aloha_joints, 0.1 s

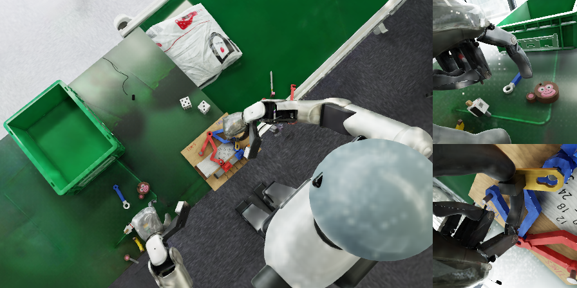R joints -43 -10 57 -68 62 31 -22, 362 -51 65, -15 3 -99, 53 85 -6, 11, tips 89 106 103, 39 131 130, 15 103 70, -4 109 76, -20 105 68. L joints 3 36 -1 -110 -44 -29 6, 355 357 148, 17 -17 -97, -98 1 -18, 56, tips 98 -97 96, 41 -161 135, 15 -102 70, -3 -112 70, -17 -107 70. Camera 246 168 1236, 14 -12 -98, -68 -73 -1
[0.049, 0.632, -0.023, -1.915, -0.767, -0.507, 0.098, 0.63, 0.098, -0.097, 0.096, 0.041, -0.161, 0.135, 0.015, -0.102, 0.070, -0.003, -0.112, 0.070, -0.017, -0.107, 0.070, -0.751, -0.175, 0.996, -1.182, 1.090, 0.547, -0.386, 0.12, 0.089, 0.106, 0.103, 0.039, 0.131, 0.130, 0.015, 0.103, 0.070, -0.004, 0.109, 0.076, -0.020, 0.105, 0.068]

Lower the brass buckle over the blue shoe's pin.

[0.049, 0.632, -0.023, -1.915, -0.767, -0.507, 0.098, 0.68, 0.098, -0.098, 0.096, 0.041, -0.160, 0.135, 0.015, -0.101, 0.070, -0.003, -0.112, 0.070, -0.017, -0.107, 0.070, -0.745, -0.178, 0.997, -1.179, 1.087, 0.529, -0.377, 0.00, 0.089, 0.106, 0.103, 0.039, 0.131, 0.130, 0.015, 0.103, 0.070, -0.004, 0.109, 0.076, -0.020, 0.105, 0.068]
